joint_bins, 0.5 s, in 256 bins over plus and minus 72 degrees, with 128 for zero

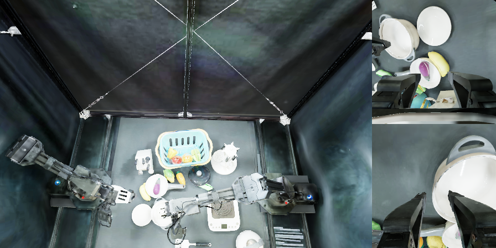R joints 11 36 -22 0 74 -88, -102 43 58, -1 2 -100, -18 98 2, 31. L joints -24 -39 52 13 54 74, -48 239 143, 0 -40 -92, 24 89 -38, 44. Camera -217 14 1241, 44 -1 -90, 2 -100 3

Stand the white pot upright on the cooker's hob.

128 128 128 128 127 128 0 128 128 128 128 128 128 177
